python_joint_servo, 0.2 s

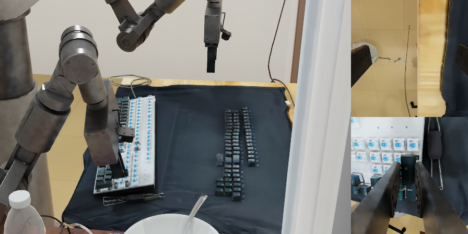R joints 121 -93 -92 -119 17 140 8, 325 -215 60, 14 21 -97, 18 -97 -19, 14. L joints -118 -88 105 -108 -12 134 -21, 476 423 53, -1 0 -100, 2 -100 0, 94. Camera 573 -1208 713, -11 88 -46, 99 13 0
right.servo_j([2.120, -1.620, -1.612, -2.081, 0.292, 2.451, 0.134])
right.gripper.move(0.014)
left.servo_j([-2.061, -1.542, 1.824, -1.878, -0.201, 2.347, -0.372])
left.gripper.move(0.094)

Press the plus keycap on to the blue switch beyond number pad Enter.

right.servo_j([2.108, -1.615, -1.616, -2.077, 0.294, 2.435, 0.135])
right.gripper.move(0.010)
left.servo_j([-2.055, -1.541, 1.824, -1.882, -0.200, 2.343, -0.372])
